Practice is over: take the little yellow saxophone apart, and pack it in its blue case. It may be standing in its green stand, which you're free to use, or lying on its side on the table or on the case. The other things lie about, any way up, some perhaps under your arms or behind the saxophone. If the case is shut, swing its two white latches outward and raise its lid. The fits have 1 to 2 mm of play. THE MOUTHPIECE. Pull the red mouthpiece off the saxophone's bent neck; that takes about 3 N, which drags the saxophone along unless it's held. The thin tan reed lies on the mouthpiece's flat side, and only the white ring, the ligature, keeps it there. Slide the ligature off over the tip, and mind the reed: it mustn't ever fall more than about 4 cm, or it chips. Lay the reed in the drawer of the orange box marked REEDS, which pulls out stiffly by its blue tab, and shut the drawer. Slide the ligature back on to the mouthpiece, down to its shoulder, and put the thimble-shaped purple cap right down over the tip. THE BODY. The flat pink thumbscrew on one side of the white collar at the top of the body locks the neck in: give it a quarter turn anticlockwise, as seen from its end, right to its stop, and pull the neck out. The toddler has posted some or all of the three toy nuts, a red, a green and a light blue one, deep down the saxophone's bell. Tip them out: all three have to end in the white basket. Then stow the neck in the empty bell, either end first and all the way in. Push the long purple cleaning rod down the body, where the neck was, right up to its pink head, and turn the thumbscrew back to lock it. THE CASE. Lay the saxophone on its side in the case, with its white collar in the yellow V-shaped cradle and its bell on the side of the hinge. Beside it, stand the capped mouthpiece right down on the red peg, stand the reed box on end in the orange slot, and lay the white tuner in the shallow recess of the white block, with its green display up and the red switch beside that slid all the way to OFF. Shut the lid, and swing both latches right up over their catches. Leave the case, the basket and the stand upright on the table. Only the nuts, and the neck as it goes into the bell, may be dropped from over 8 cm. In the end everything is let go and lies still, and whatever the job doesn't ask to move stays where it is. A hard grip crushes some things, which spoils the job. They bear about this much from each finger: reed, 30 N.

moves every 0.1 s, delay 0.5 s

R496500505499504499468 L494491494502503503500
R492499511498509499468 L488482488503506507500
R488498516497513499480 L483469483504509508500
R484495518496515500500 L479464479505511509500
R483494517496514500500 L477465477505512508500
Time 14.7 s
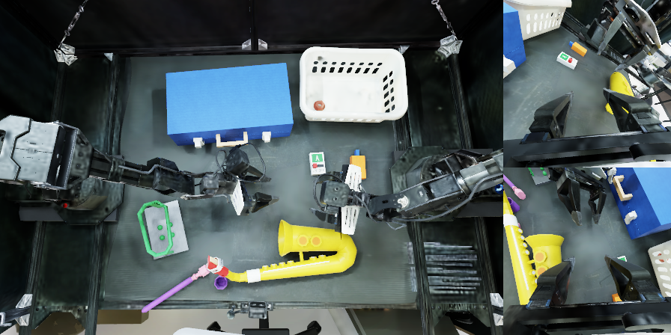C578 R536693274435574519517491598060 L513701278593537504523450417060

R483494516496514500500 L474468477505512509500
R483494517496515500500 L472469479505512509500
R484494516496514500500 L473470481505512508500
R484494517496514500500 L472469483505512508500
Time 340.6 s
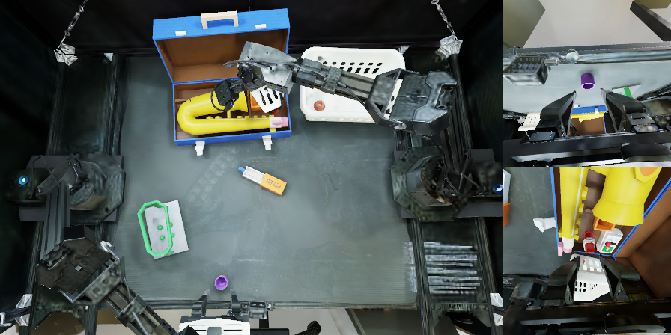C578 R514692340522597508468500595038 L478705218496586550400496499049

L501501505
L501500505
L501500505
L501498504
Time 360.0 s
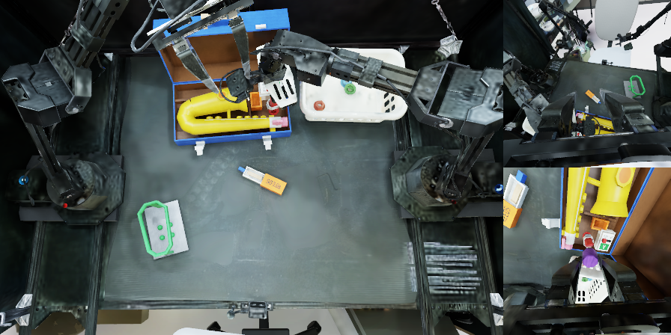C578 R515686340500600507468493594031 L493613307537556426407516466046

R498504499
R498504499
R499503499
hold
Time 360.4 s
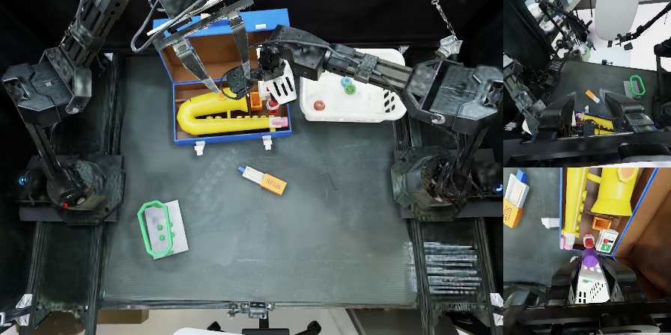C578 R516687341501600503469498595031 L493613307537556426407516466046

hold
hold
hold
hold
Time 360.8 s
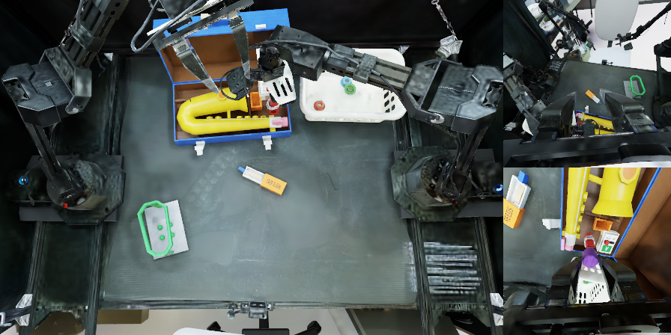C578 R515688340501600501468499595031 L493613307537556426407516466046

hold
R498502500
R496504501500498500490
R494505501500497501490
R494504500
R495501499
R497500499
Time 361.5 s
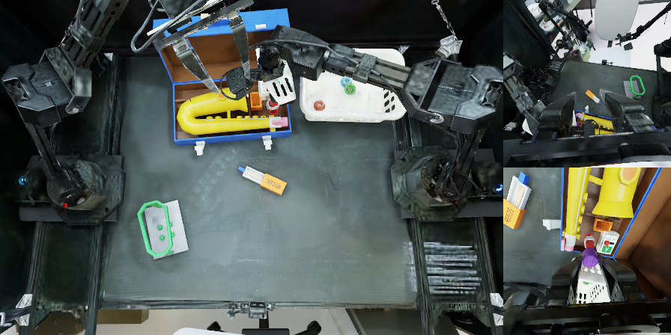C578 R515688340501600501468499595031 L493613307537556426407516466046

hold
hold
hold
R499500498
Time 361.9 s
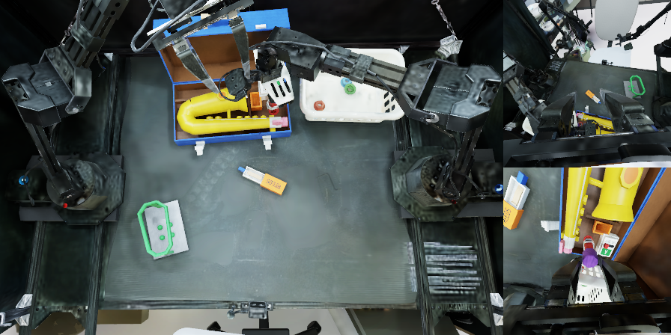C578 R514690341500600501466499594031 L493613307537556426407516466046

R499499497501499501490
R499499498
R500500497
R502499497
R502499497
R502499497
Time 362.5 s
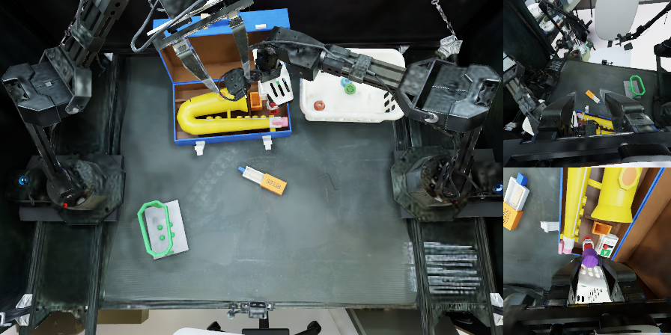C578 R513690341500600501466499594031 L493613307537556426407516466046

R502499497
R501499497
R500498499
hold
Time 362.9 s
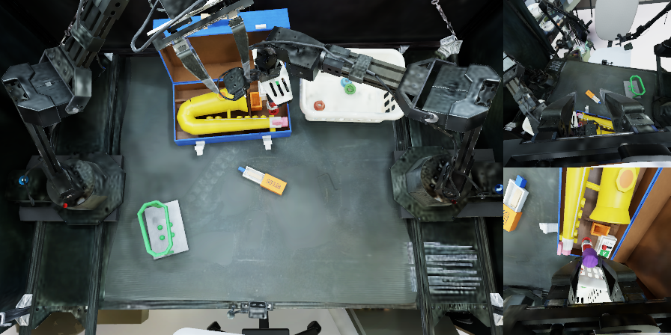C578 R513690341499600501466498594031 L493613307537556426407516466046

hold
hold
hold
R500500500
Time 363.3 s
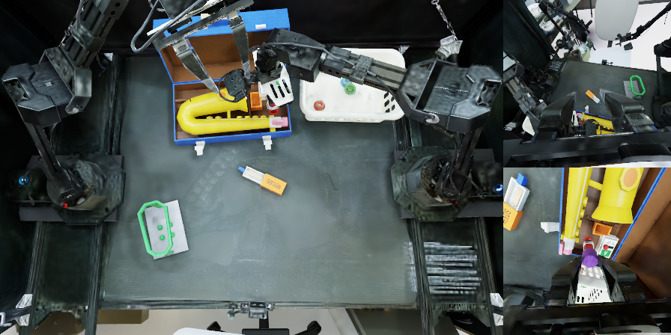C578 R513690340499600501466498594031 L493613307537556426407516466046

R499501499
hold
R499502499
R500503500
R500504500
R500505500
R501506500
R501507500
R501507500
R501507500
R500506500
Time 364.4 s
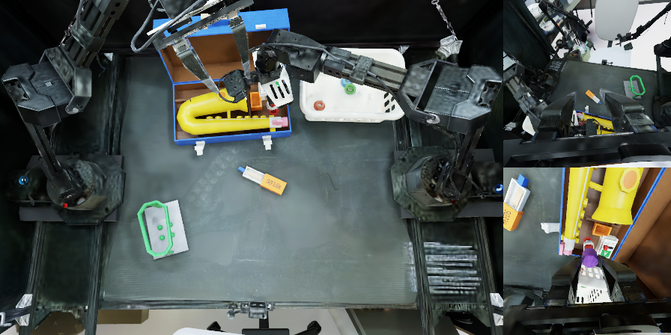C578 R513690340499600502465498594031 L493613307537556426407516466046

R501506500
R501506499
R501505500
R501505500
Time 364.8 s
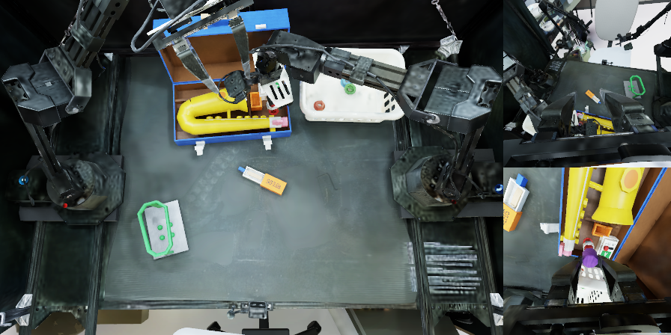C578 R513691340498600502465498594031 L493613307537556426407516466046

R501504500
R501504500
R501504500
R500504500
R500502500
R501502500
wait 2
R501502501
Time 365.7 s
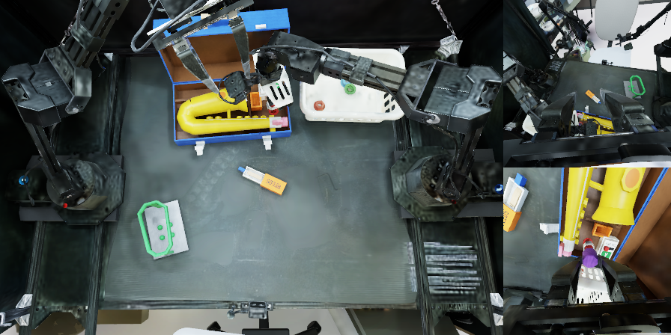C578 R513692340498600502465498594031 L493613307537556426407516466046

R501503501
R502505501
R503507502
R503508502
R503509501
R503508501
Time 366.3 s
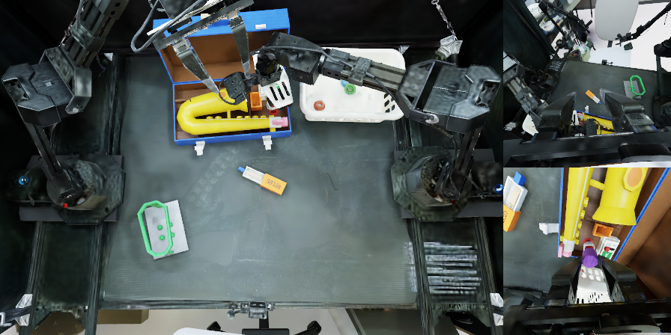C578 R513692340499600502465498594031 L493613307537556426407516466046

R502508501
R502508501
R503508501
R502505501
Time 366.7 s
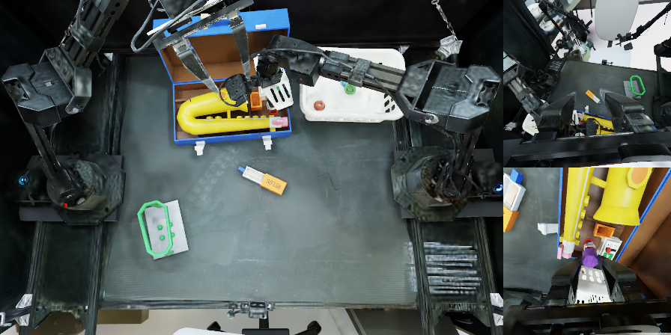C578 R514695340499600502465498594031 L493613307537556426407516466046

R502506501
R502505501
R502505501
R502505501
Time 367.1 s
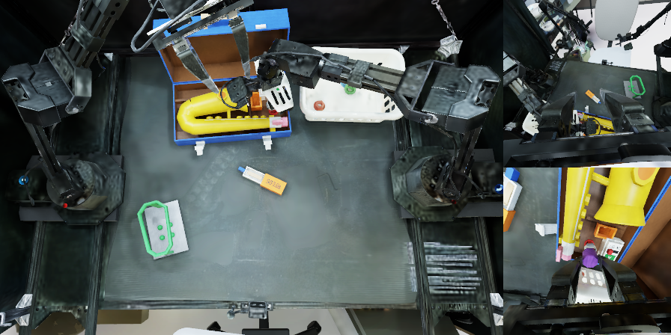C578 R514697340499600502465498594031 L493613307537556426407516466046

R502505501
R502505501
R502505501
R502505501
R502505501
R502505501
R502505501
R502505501
R502505501
R502505501
R502505501499500499514
R502505501499500499514
R503505501499500499512
R501500502
R500499502
R501499502
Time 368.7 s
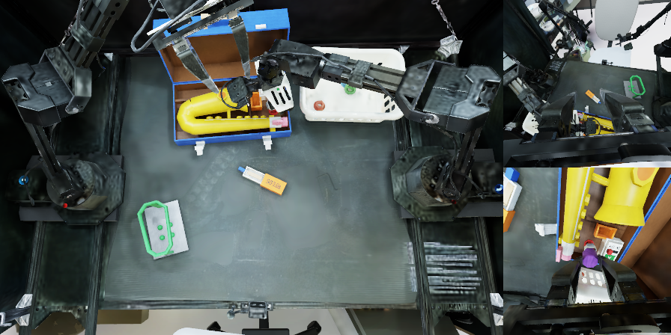C578 R514697340498600502465497594031 L493613307537556426407516466046

R500499501
hold
hold
R500491500
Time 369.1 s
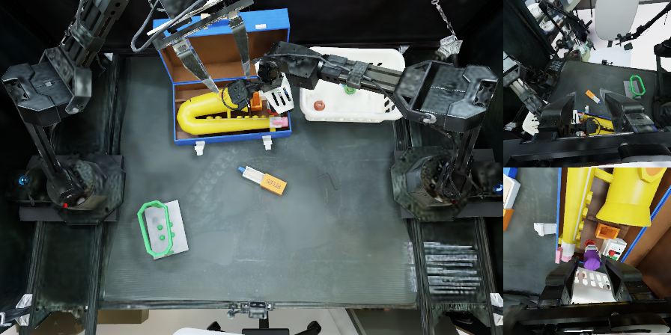C578 R514699340499600501465499594043 L493613307537556426407516466046

R500482500
R499468498500502500500
R496456498501504501500
R495455485502511502500
R494459470502517503500
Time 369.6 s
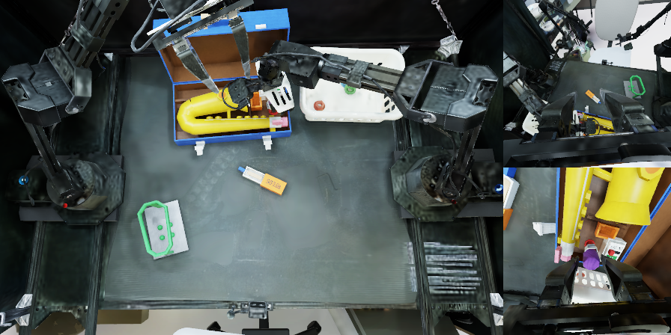C578 R515699340500600501465499594043 L493613307537556426407516466046

R493470459502516503500
R493480453501513502500
R496489456501512501500
R498495457500512500500
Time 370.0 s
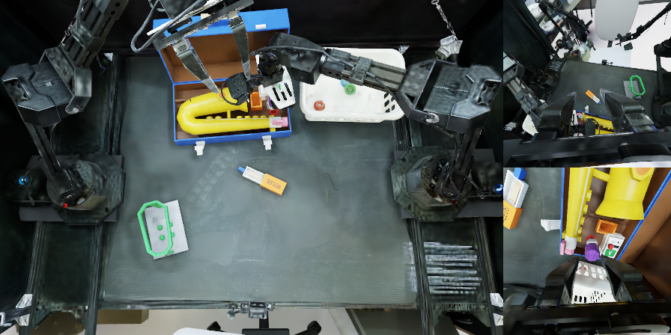C578 R516693339502600499467501594043 L493613307537556426407516466046

R498499457501512500500
R498502457501511501500
R498506457501511501500
R498509458501512501500
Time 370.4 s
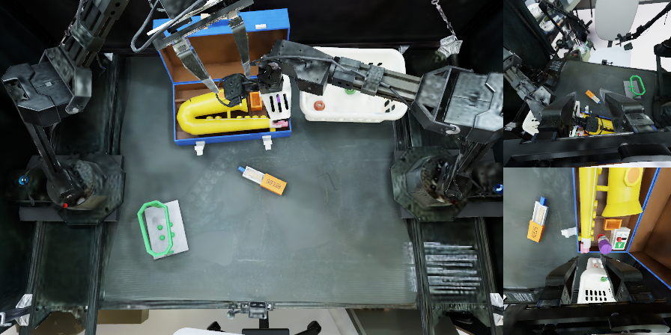C578 R514683327500600501490499600043 L493613307537556426407516466046

R498512460500511501500
R498515462500511501500
R498518462501512501500
R498518464501511501500
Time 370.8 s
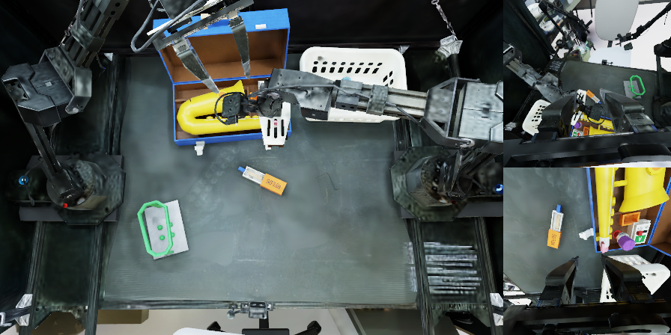C578 R514684315501600500505500600043 L493613307537556426407516466046

R499518469501510501500
R500518476500508500500
R500516481500507500500
R500515485501506500500
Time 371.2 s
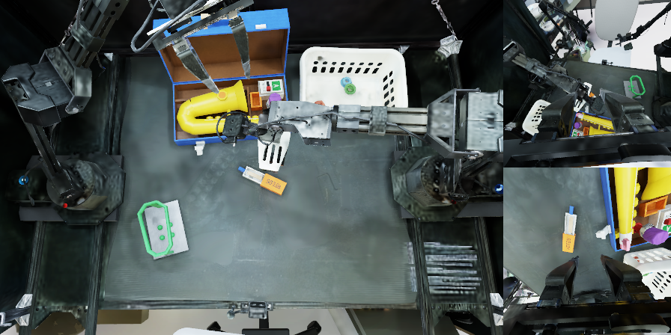C578 R514690300501600500523500597043 L493613307537556426407516466046

R500511489501503500500
R500510491500502499500
R500511493
R500511493500502499500
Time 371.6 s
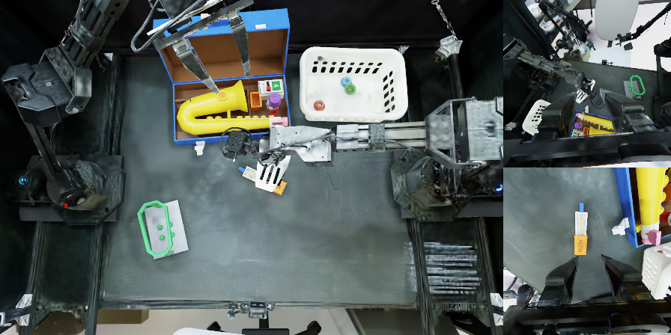C578 R514695291500600500536500593043 L493613307537556426407516466046

R500511493
R501511493501501500500
R501511493
R501508494501501500500
